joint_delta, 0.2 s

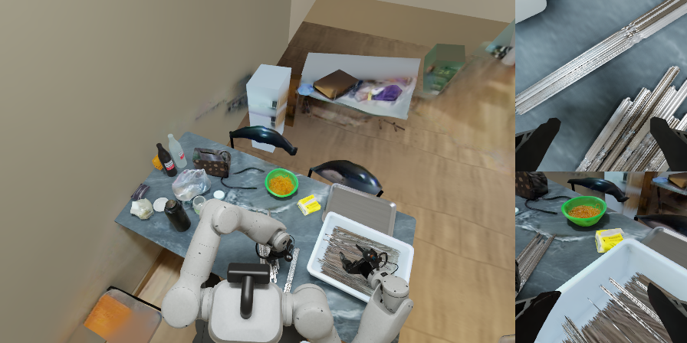R joints -131 -64 167 -129 15 49 82, 255 -403 275, 75 32 -58, 37 -93 -3, 82. L joints 154 106 -133 -96 -70 13 -27, 263 -136 71, -9 -17 -98, -69 72 -6, 82. Camera -113 -37 1370, 56 3 -83, 5 -100 0

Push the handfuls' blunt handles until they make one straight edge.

L471497483442612436462500
